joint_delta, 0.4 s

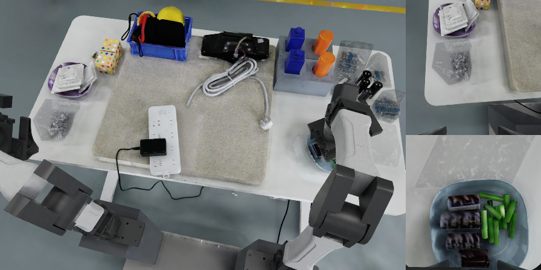R joints -6 104 81 -54 15 53, 355 -297 41, 17 -28 -95, -87 -49 -1, 68. L joints 75 80 83 -85 33 72, 116 467 173, 56 -1 -83, 1 -100 1, 73. Camera -59 -45 873, 41 10 -91, 23 -97 0

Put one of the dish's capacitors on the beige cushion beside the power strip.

R501522500500502500499
